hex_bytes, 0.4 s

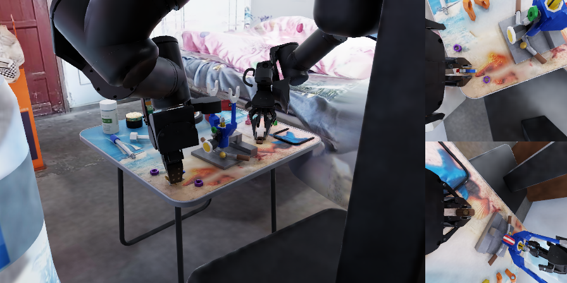R 145 443 1055, -14 74 -65, -98 0 21, 19. L -92 434 791, 9 100 3, 35 0 -94, 22. Camera 461, 0 40 92, 100 0 0

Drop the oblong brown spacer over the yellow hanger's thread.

800800800800800800FFF8017FD692800800800C9C
